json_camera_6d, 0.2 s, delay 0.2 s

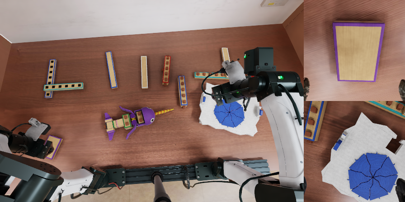R 280 -35 618, -4 2 100, 95 -31 4, 96. L -466 192 689, -1 35 94, 96 27 -8, 91. Camera 786, 0 -32 -95
{"right": {"position": [0.280, -0.035, 0.618], "rotation": [-0.314, -0.949, 0.011, 0.949, -0.313, 0.042], "gripper": 0.096}, "left": {"position": [-0.466, 0.192, 0.689], "rotation": [0.281, -0.899, 0.336, 0.960, 0.269, -0.084], "gripper": 0.091}}

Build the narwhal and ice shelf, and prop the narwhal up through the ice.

{"right": {"position": [0.280, -0.035, 0.618], "rotation": [-0.314, -0.949, 0.012, 0.949, -0.313, 0.043], "gripper": 0.097}, "left": {"position": [-0.461, 0.193, 0.692], "rotation": [0.298, -0.900, 0.319, 0.954, 0.280, -0.104], "gripper": 0.092}}
